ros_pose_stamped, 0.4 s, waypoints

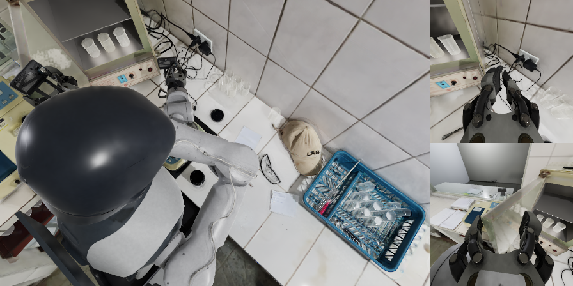R 68 340 519, -26 96 -4, 96 26 0, 82. L 473 325 240, 64 76 -9, 77 -64 0, 0. Camera 123 -211 1016, 24 22 -94, 67 -74 0
right_pose: {position: {x: 0.0676, y: 0.3404, z: 0.5187}, orientation: {x: -0.436, y: -0.573, z: -0.421, w: 0.552}}
right_gripper: {position: 0.0824}
left_pose: {position: {x: 0.4733, y: 0.3250, z: 0.2401}, orientation: {x: -0.668, y: -0.313, z: -0.612, w: 0.284}}
left_gripper: {position: 0.0000}

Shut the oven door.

right_pose: {position: {x: 0.1226, y: 0.3092, z: 0.5187}, orientation: {x: -0.458, y: -0.557, z: -0.442, w: 0.534}}
right_gripper: {position: 0.0821}
left_pose: {position: {x: 0.4733, y: 0.3250, z: 0.2401}, orientation: {x: -0.668, y: -0.311, z: -0.612, w: 0.288}}
